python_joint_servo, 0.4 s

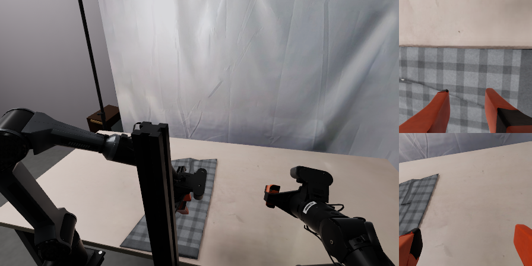R joints 13 21 -13 4 25 9, 187 -247 195, 86 22 -46, 13 -97 -22, 91. L joints -64 84 -51 8 41 24, 171 25 120, 27 -25 -93, -96 -3 -27, 35. Camera -272 -95 620, 86 15 -49, 17 -98 0
right.servo_j([0.232, 0.361, -0.226, 0.066, 0.444, 0.162])
right.gripper.move(0.091)
left.servo_j([-1.122, 1.468, -0.882, 0.148, 0.717, 0.425])
left.gripper.move(0.035)

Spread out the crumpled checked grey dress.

right.servo_j([0.658, 0.986, -0.675, -0.112, 0.663, 0.799])
right.gripper.move(0.076)
left.servo_j([-0.696, 1.598, -1.050, -0.123, 0.742, 0.950])
left.gripper.move(0.036)
